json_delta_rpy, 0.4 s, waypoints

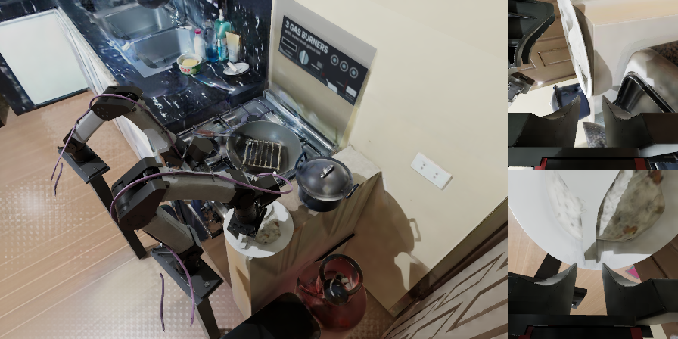R 169 -378 43, 16 6 -99, 36 -93 0, 38. L 258 -228 22, -13 -92 -37, 6 37 -93, 34. Camera -155 -727 926, 47 44 -77, 69 -73 0

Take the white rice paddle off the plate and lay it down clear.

{"right": {"position": {"x": -3.9, "y": 0.3, "z": -23.4}, "rotation": {"roll": 0.4, "pitch": 1.1, "yaw": 0.5}, "grip": 0.42}, "left": {"position": {"x": 0.0, "y": 0.1, "z": -0.4}, "rotation": {"roll": 0.1, "pitch": 0.1, "yaw": 0.0}}}
